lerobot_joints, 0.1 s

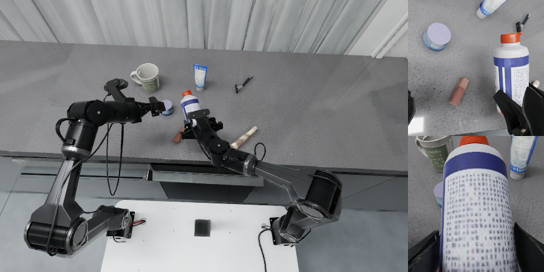R joints 58 92 -65 -72 34 97, 320 40 127, 80 37 -48, 38 -92 -8, 62. L joints -8 67 -75 -24 63 -13, 292 185 220, 57 -39 -72, -3 -89 46, 96. Camera -109 8 795, 48 0 -88, 3 -100 2
{"right_j1.pos": 57.6, "right_j2.pos": 91.5, "right_j3.pos": -65.2, "right_j4.pos": -72.4, "right_j5.pos": 33.6, "right_j6.pos": 97.1, "right_grip.pos": 62, "left_j1.pos": -7.5, "left_j2.pos": 67.3, "left_j3.pos": -75.1, "left_j4.pos": -23.9, "left_j5.pos": 62.7, "left_j6.pos": -12.7, "left_grip.pos": 96}

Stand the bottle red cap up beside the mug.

{"right_j1.pos": 59.5, "right_j2.pos": 87.0, "right_j3.pos": -61.1, "right_j4.pos": -80.3, "right_j5.pos": 34.0, "right_j6.pos": 100.6, "right_grip.pos": 21, "left_j1.pos": -10.4, "left_j2.pos": 75.6, "left_j3.pos": -79.0, "left_j4.pos": -33.1, "left_j5.pos": 66.6, "left_j6.pos": -15.3, "left_grip.pos": 97}
